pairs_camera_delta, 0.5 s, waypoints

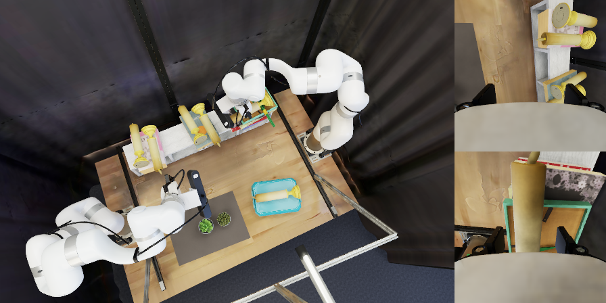R 76 -191 1292, 20 19 96, -50 -83 26, 66. L -201 148 1084, -14 -17 98, -27 -94 -20, 89. Camera 1481, 0 -31 -95

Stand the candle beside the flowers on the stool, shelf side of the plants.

R: position x=+11 y=+5 z=+25 rotation rx=+0.0 ry=+1.2 rz=-0.1 grip=-1
